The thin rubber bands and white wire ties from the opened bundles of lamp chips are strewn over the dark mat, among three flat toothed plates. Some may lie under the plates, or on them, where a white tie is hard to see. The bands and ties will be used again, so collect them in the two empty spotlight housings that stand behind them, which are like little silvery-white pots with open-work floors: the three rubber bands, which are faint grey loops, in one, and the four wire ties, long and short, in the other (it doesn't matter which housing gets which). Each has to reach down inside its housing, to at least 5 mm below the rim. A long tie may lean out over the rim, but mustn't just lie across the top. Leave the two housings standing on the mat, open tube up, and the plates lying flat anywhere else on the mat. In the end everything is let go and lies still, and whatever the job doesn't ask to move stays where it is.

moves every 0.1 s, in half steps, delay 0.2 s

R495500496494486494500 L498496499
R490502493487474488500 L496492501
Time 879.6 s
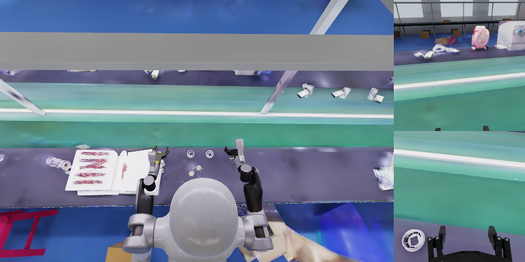C564 R566773357490557582599498513070e591764232 L448772355512528595599500487069e437762213

R487500488485470483500 L489480501
R479500481484468484500 L485472502
R469500473484468484500e591438545 L479464502
R465502470485470483500e601416551 L476460503
R466502466485468481500 L472458504
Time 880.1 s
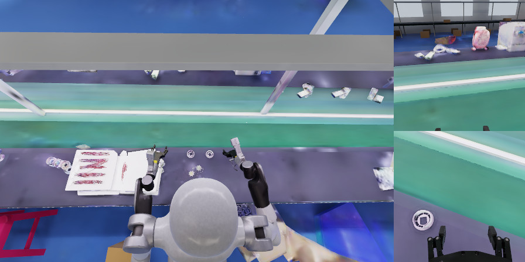C564 R560774352478568570593493537070e604757240 L446768354512529595599500487069e436762214

R465498466487468481500 L472456504
R463498465487468481500e559406567 L470460503
R462498467487468481500e546404573 L468460502
R467494473487470481500 L468466502
R464494474486470483500 L467468504
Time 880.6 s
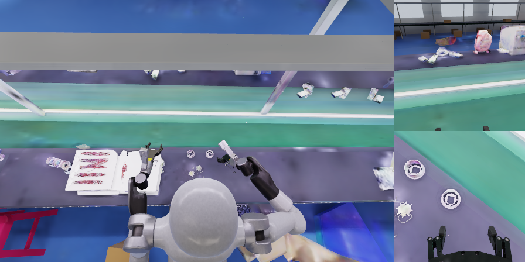C564 R548776342470581550577489563070e622736254 L439759355512529595599500487069e432762217

R462494473488470484500 L468474502
R462492473488468484500 L468478502
R462492473488468484500 L472484502
R465490478490472486500 L476490503
R474492488493482489500 L483496501
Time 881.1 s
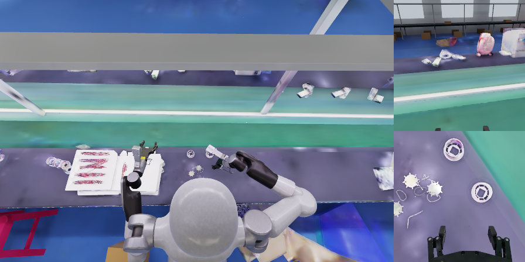C564 R537777331470591529554491584070e625717272 L431753355512528595599500487069e428762219

R478494491494484492500 L487498500
R479498487494484492500 L491500501
R481498488496486492500 L491502501
R482498490495488494500 L493500502
R486498491495490496500 L494498500
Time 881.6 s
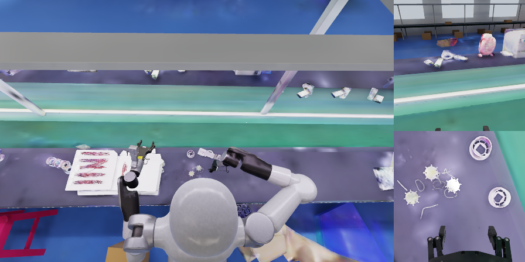C564 R531776326474595517539494592070e619705284 L428752356512528595599500487069e427761220

R489500495495488494500e480460523 L494498500
R490500493494486494500e475450528 L496500501
R490496497494486492500 L496502501
R490496497494486492500 L496500501
R494500498495490494500 L496500501
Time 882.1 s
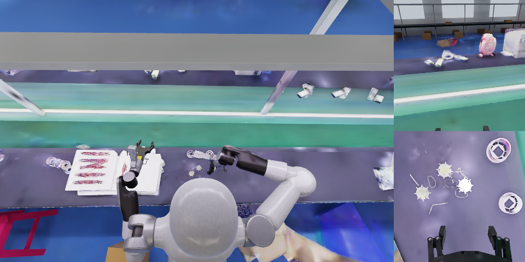C564 R528777323477597508528499596070e614697290 L427752356512528595599500487069e426761220

R497500501e487470508
Re492476504
R503498505
hold
hold
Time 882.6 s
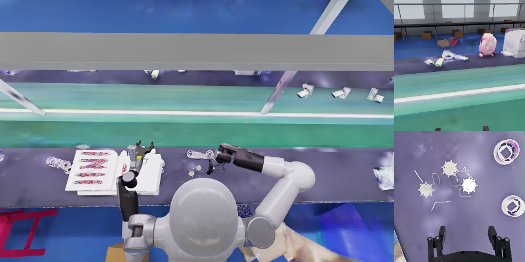C564 R527777323480598504522500597070e611691293 L427752356512528595599500487069e426761220

hold
hold
R496510501497510495475
R491522501495520488475
R481546500493520487483
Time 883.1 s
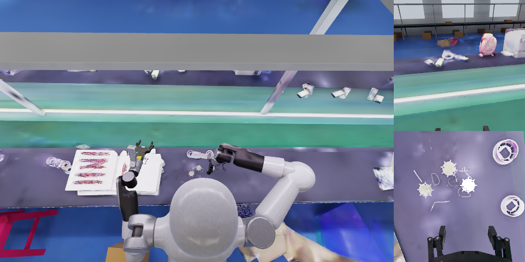C564 R527776323480598505522500597070e611691293 L427752356512528595599500487069e426761220

R475564500495520488500
R482550498496512492500
R480544496495510494500e454488525
R480544502496512492500e447476528
R487542507499510489500
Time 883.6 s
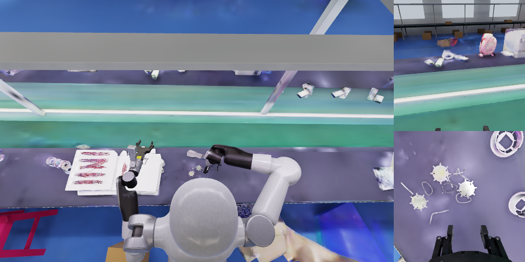C564 R522788323490599502540502592045e601698300 L427752356512528595599500487069e426761220

R488536505500508494500
R494522500e469480511
R494518498497506497500e465470512
R496514507500506494500
R496516507500506494500
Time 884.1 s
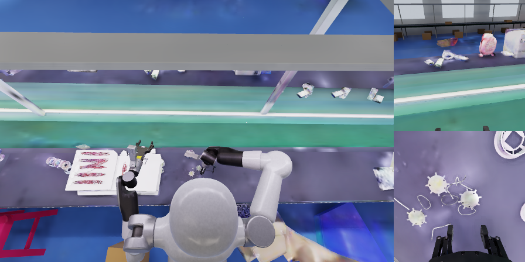C564 R519796323494600501547502588045e591695305 L426752356512528595599500487069e426761220

R496516501499506496500
R496516501499506497500e468482507
R496516499499504497500e466476508
R498510506502504494500
R497508503
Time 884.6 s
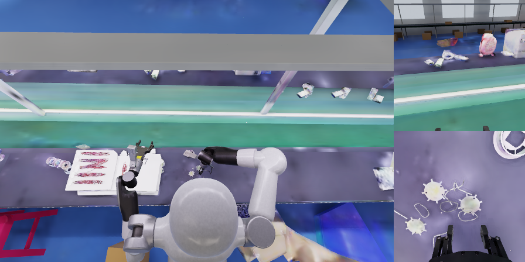C564 R518800324498600499553502585045e584692307 L426752356512528595599500487069e426761220

R497506501
R500504500
hold
hold
hold
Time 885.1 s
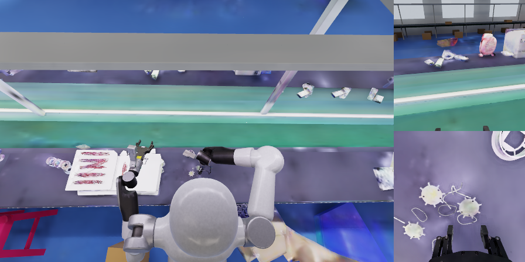C564 R517801324499600500554500584045e580691308 L426752356512528595599500487069e426761220

R502512501
R499520502
R498522499
R498512499
R501510498e489492503
R500512500e487494502
R502512501
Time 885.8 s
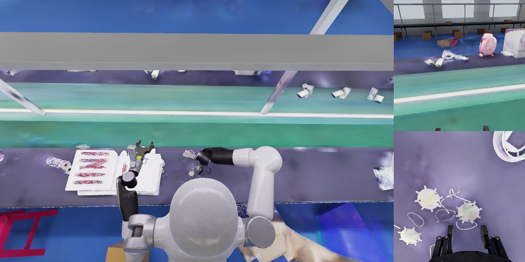C564 R517805325500600500554500584045e579693308 L426752356512528595599500487069e426761220

R500512500
R501514498
R500508500
hold
hold
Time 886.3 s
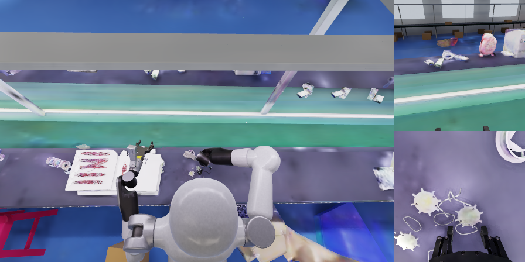C564 R517808325500600500554500584045e578693309 L426752356512528595599500487069e426761220

hold
R499504497
R499506497
R499504497
R499504497
R499504497
R501504498
R501504498
R499504497
R499504497
R501504498
R501504498
R501504498
R501504498
R501504498
R501504498
hold
R501502498
R501502498498502499495
R501502498498502499495
R499502497500500500494
R499502496499498502494
R499502496497500501494
R500502494498502499494
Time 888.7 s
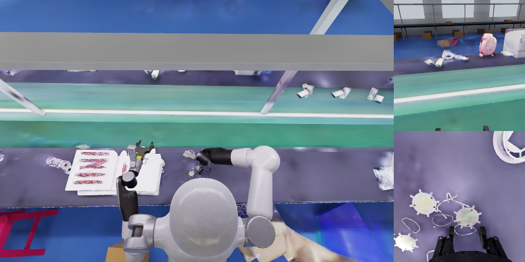C564 R517808325500600500554500584039e577693309 L426752356512528595599500487069e426761220

R500494494498500499494
R500486494498500499494
R500464500500500500495
R500446506502500501495
R500460506502500501507
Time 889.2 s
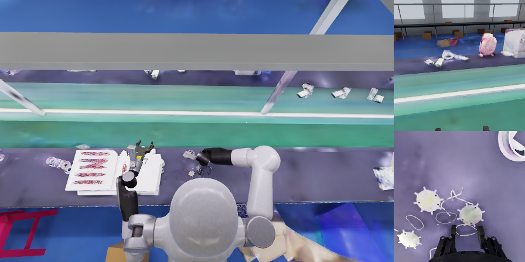C564 R517807324500600499554501584035e578692309 L426752356512528595599500487069e426761220

R500484506
R501496503
R501496503
R501496503
R501496503
R499498502
hold
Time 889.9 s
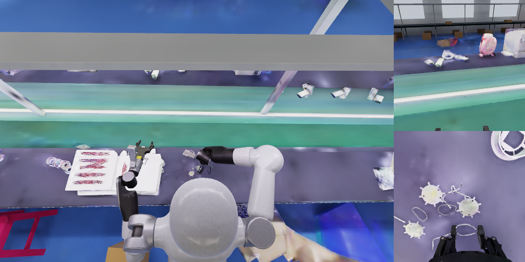C564 R517801324500600500554500584035e579689308 L426752356512528595599500487069e426761220

hold
R491496514500492500500
R483492528500482500500
R469490545500482500500
R462490555500484500500e446490506
R464490554502486501500e442486505
R467492559503486499500
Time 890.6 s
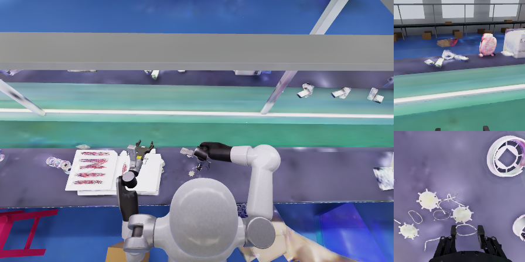C564 R513799331500600499545501589035e575689309 L426752356512528595599500487069e426761220

R464498562500486500500
R462500561500488500500
R477502535503492499500
R481506528503492499500
R480508531500490500500
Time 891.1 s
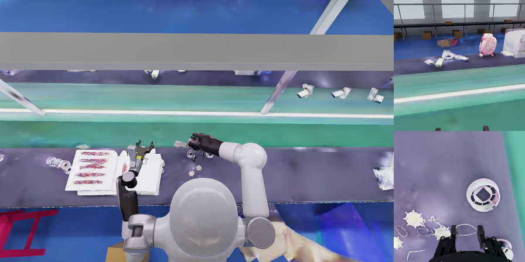C564 R505797345500600499534501594035e561689309 L426752356512528595599500487069e426761220

R479508533500492500500
R483506526500494500500e479530500
R487506521500494500500e487532500
R486508512499496502500
R489510507500494500500
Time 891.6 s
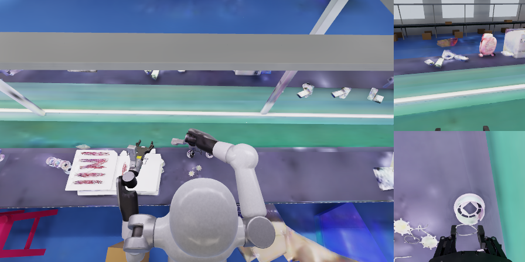C564 R501798353500600500527500596035e553693309 L426752356512528595599500487069e426761220

R493514502500492500500
R497516503500490500500e498522499
R499516504500490500500e502526501
R496516499497494501500
R498510499
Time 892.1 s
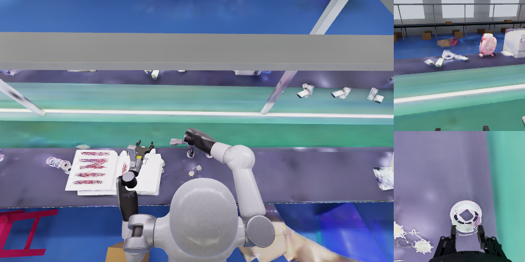C564 R499801355500600500520499598035e551696309 L426752356512528595599500487069e426761220

R498504499
hold
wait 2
R497502501
R495502503
R497500501500498500514
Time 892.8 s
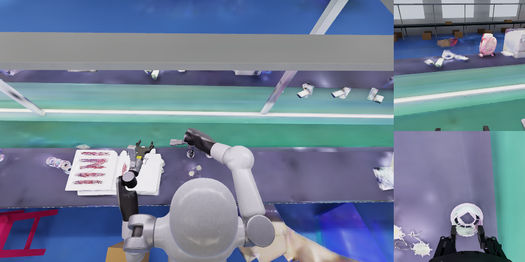C564 R499802355500600500519501598035e551699309 L426752356512528595599500487069e426761220

R498500499500498500510
R500500500500500500507
hold
hold
hold
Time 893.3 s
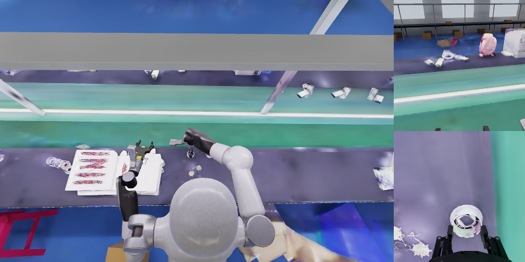C564 R498802355500600500518501598045e550699309 L426752356512528595599500487069e426761220

R502486494
R505472489
R520472471502490501507e554476509
R531484449502478501507e571474508
R531492443497478501505
R531498447500478500500
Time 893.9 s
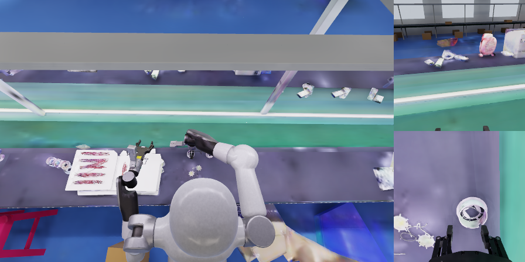C564 R501799350500600500512500599049e556695309 L426752356512528595599500487069e426761220

R532506451500478500500
R530510453498482499500
R523506465500486500500
R518506470500486500500
R515506478500488500500
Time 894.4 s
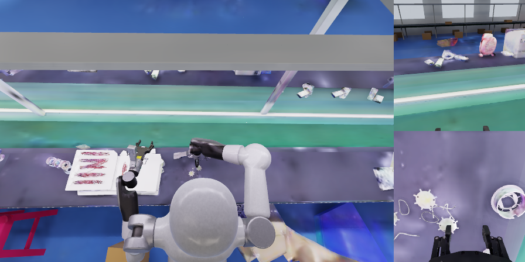C564 R508800337500600499494501600051e567691310 L426752356512528595599500487069e426761220

R514506483500490500500
R512504487502492501500
R510504488502492501500
R508504488500492500500
R507504490500494500500
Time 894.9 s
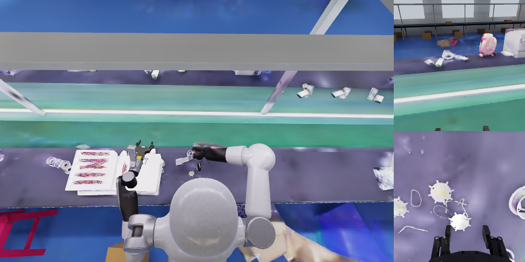C564 R511801331500600500484500599051e571689309 L426752356512528595599500487069e426761220

R510504488500494500500
R509502492
R505500497
hold
hold
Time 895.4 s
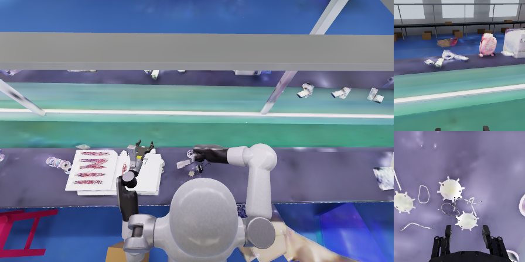C564 R512802329500600500479500598051e572689309 L426752356512528595599500487069e426761220

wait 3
R499514502
R499528502
R500532500
R499526497
R498518499
R498512499e506522500
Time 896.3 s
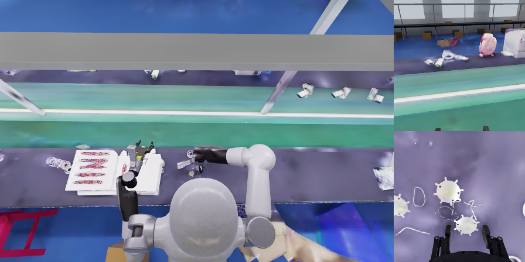C564 R513806329500600500479500598051e572691309 L426752356512528595599500487069e426761220

R498506499e508520500
R497504495
R499502497497500501495
R499502497498500499495
R501502498498500499490
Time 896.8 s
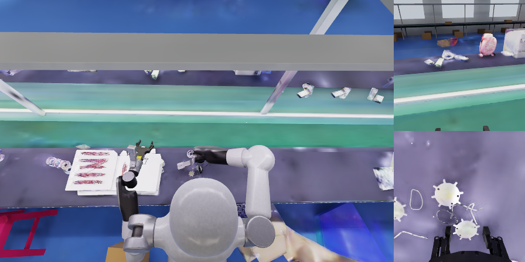C564 R512808329500600500479500598051e572695309 L426752356512528595599500487069e426761220

R501502496498500499490
R501504496498500499490
R501502496500500500490
R501494496500500500490
R499486496498500499495
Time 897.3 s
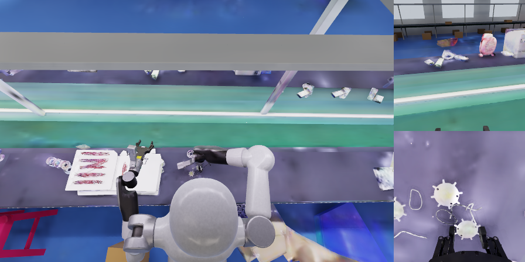C564 R512808330500600500479500598040e572694309 L426752356512528595599500487069e426761220

R500464500500500500495
R498446506502500501495
R498460506502500501505
R498484506
R497496501
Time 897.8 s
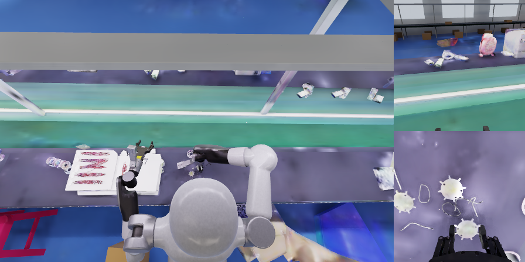C564 R513803328501600499479501598040e574691309 L426752356512528595599500487069e426761220

R497496503
R497496503
R497496503
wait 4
R514504502
R530508503
R535518503
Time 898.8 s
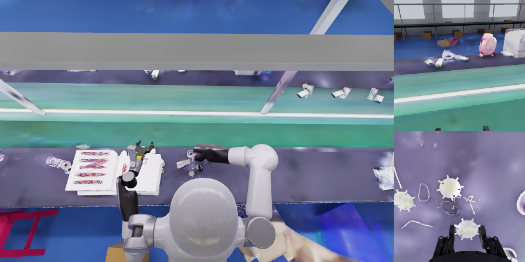C564 R512801329500600500479500598040e574690309 L426752356512528595599500487069e426761220

R527520502
R519520500
R516518501
R515516500
R512512502
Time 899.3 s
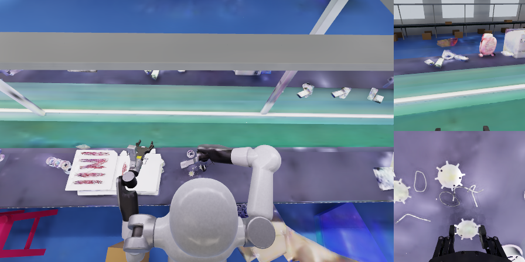C564 R518804330500600500479500598040e577691308 L426752356512528595599500487069e426761220

R508512502e513518500
R504514501e511522499
R501518496
R503512499
R502506501
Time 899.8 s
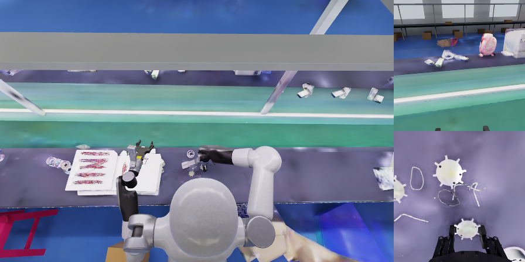C564 R520807330500600500479500598040e579694308 L426752356512528595599500487069e426761220

hold
hold
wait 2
R502500501500500500514
R502500501500500500512
R502500501500500500509
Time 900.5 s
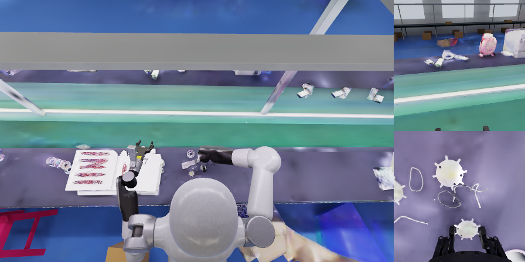C564 R520808330500600500479500598041e579695308 L426752356512528595599500487069e426761220

hold
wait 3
R500492500
R498484499
R487472489500516500492
R474462481499534502492
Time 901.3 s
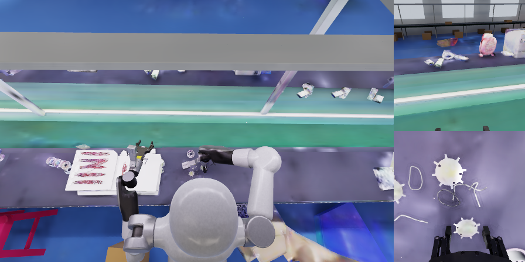C564 R520807330500600500479500598051e579695308 L426752356512528595599500487069e426761220

R465474472499532502494
R465490470497524501500
R466500468497516503500
R470500476499514502500e484506503
R479498479497510501500e480488504
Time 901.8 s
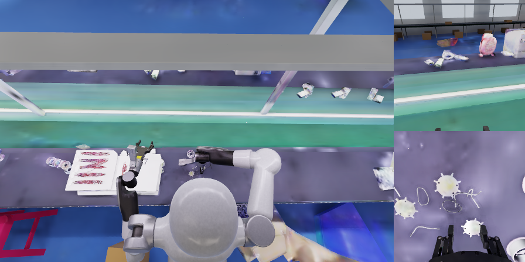C564 R515802326501600501502499600043e581698308 L426752356512528595599500487069e426761220

R484496491500508500500
R484498491500512500500
R483500486497514501500
R483500486497512501500e487492502
R485498489499514502500e482480505
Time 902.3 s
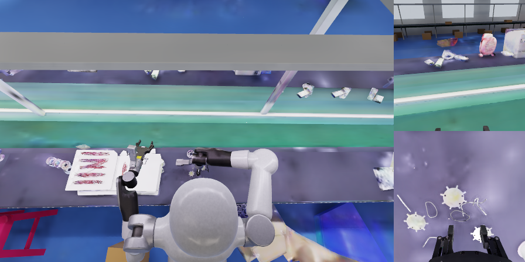C564 R511802323501600500513500599043e579701308 L426752356512528595599500487069e426761220

R488494498503510499500
R493498496
R493498496
R497498497
R496498499
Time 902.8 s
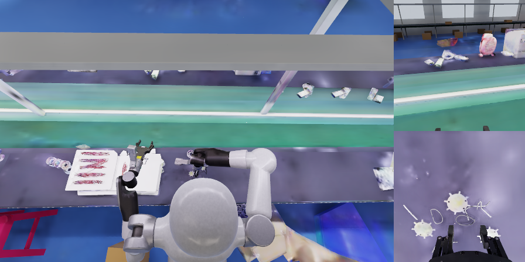C564 R509802321500600499523500597043e577700309 L426752356512528595599500487069e426761220

R496498499
R497498497
R496498499
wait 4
R501514498
R503528499
R503532497
R501526496e478478504
R501518498e473464506
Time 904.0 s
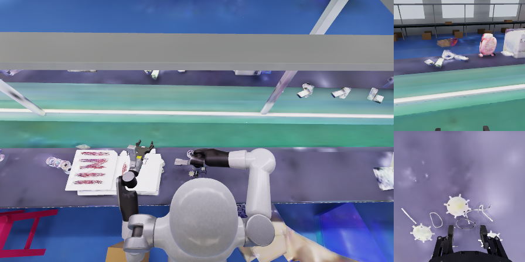C564 R508805321500600500522500597043e576701309 L426752356512528595599500487069e426761220

R506508508
R503504505
Re485476502
R502504501500500500495e480470502
R502504501502498501495
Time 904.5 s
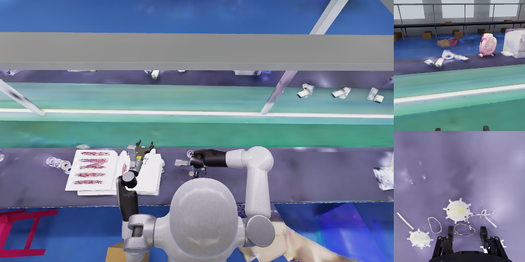C564 R508808320500600499523501597043e572698309 L426752356512528595599500487069e426761220

R503504499500500500494
R501504496500500500494
R502502494500500500494
R502502494498500499494
R502494494498500499494
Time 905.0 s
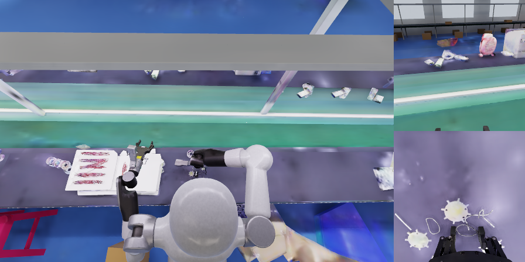C564 R508808321500600500522500597036e570694310 L426752356512528595599500487069e426761220

R501486496500500500495
R502464501500500500495
R500446508502500501507e499446496
R498460512e495456496
R500482513
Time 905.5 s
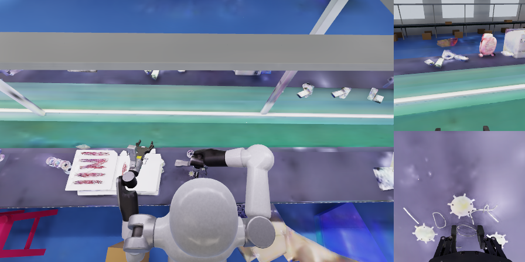C564 R508804319500600498522502597034e571692309 L426752356512528595599500487069e426761220

R500496506
R499496504
R498496506
R498496506
R499498504
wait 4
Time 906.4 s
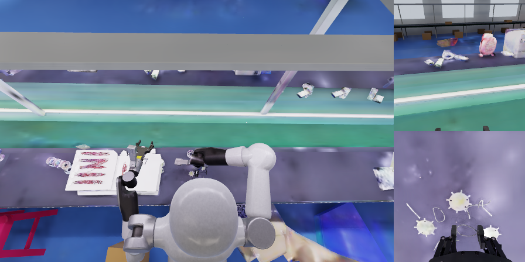C564 R508801320500600499522501598034e570687309 L426752356512528595599500487069e426761220

R495496517500494500500
R490492532500486500500
R485490554501486498500
R480490565501488498500
R479488567502490501500
R479492567502492501500
R480496571503492499500
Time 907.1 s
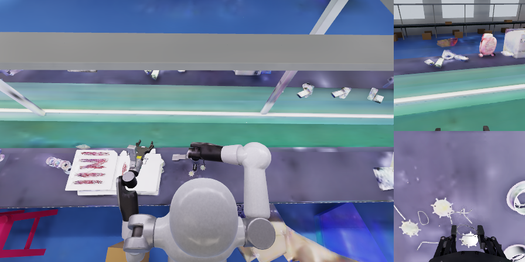C564 R505799329500600499512501599034e564685309 L426752356512528595599500487069e426761220

R478500569503490499500e468534502
R487502540501494498500e491538503
R485508527497498501500
R487508534497494501500
R488508538500494500500
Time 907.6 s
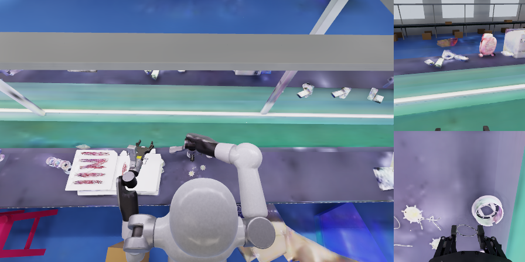C564 R500797346500600500503500600034e556690309 L426752356512528595599500487069e426761220

R492508531501496498500e487536500
R493506523500496500500e496538501
R490508512
R497510510498496499500
R498514506500494500500
